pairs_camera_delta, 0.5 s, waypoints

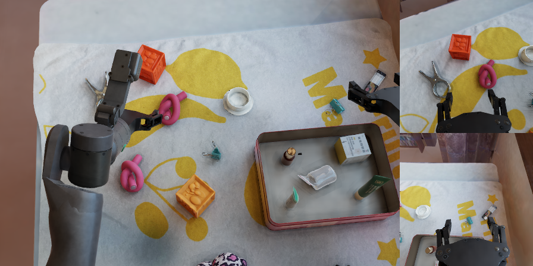R 294 -83 755, -14 -51 85, 98 -18 5, 72. L -124 -43 876, 12 -30 95, 98 20 -6, 71. Camera 879, 0 -38 -93

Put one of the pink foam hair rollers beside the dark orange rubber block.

L: position x=-8 y=+114 z=-37 rotation rx=+1.3 ry=-3.1 rz=-9.7 grip=+1
